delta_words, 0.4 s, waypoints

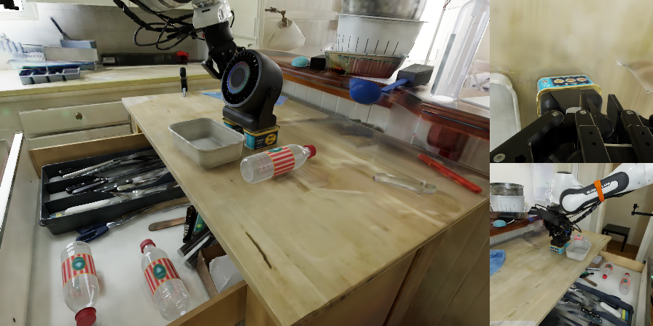R -30 176 801, 28 96 8, 76 -27 59, 24. Camera 312, 2 47 88, 100 -4 0

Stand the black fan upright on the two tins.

R right 1 down 1 away 1 tipaway 0 close 24
